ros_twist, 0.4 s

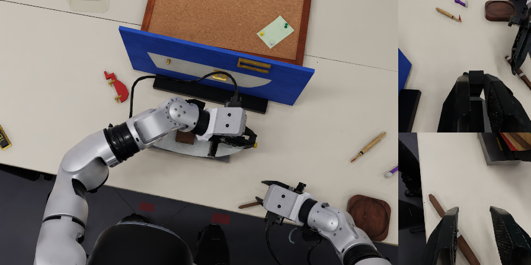R 221 -164 49, 28 72 -64, 96 -19 21, 31. L 309 -113 118, 2 -88 -48, -100 -1 -2, 13. Camera 82 -54 940, 26 5 -96, 20 -98 0

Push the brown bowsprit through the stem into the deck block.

right_twist: {linear: {x: -0.012, y: -0.055, z: -0.005}, angular: {x: -0.53, y: 0.30, z: 0.96}}
right_gripper: {position: 0.031}
left_twist: {linear: {x: 0.000, y: 0.000, z: 0.000}, angular: {x: 0.00, y: 0.00, z: 0.00}}
left_gripper: {position: 0.000}
